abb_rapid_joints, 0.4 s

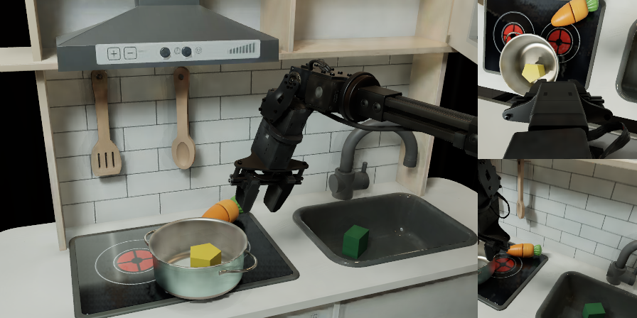R joints 12 -6 6 8 74 6, 303 82 110, 25 20 -95, 9 -98 -18, 29. Camera -198 325 381, 85 -37 -37, -39 -92 2
MoveAbsJ [11.6,-6.1,6.1,7.7,73.7,6.4], vmax, fine, tool0;
g_MoveTo 29.1;

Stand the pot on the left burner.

MoveAbsJ [12.3,-0.2,5.4,8.5,69.8,6.0], vmax, fine, tool0;
g_MoveTo 28.3;
